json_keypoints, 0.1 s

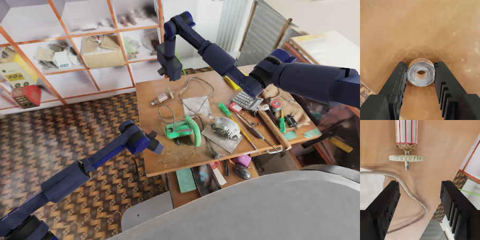R 687 -231 165, 24 -2 -97, 95 21 23, 34. L 419 -42 21, 16 -22 -96, -80 -60 0, 21. Base. Head -22 56. Camera 43 -29 765, 52 -21 -83, -38 -93 0
{"right": {"points": [657.4, -228.4, 281.7, 660.9, -236.3, 159.0, 712.3, -225.2, 171.6]}, "left": {"points": [399.7, -16.2, 136.5, 402.1, -54.6, 21.0, 435.2, -30.0, 20.9]}, "base": [0.0, 0.0, 0.000], "head": [-0.384, 0.978]}

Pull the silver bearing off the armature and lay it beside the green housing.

{"right": {"points": [657.5, -228.5, 281.9, 661.2, -236.4, 159.3, 712.2, -225.3, 171.8]}, "left": {"points": [399.5, -16.2, 134.1, 410.4, -48.3, 18.6, 426.4, -36.3, 18.5]}, "head": [-0.384, 0.977]}
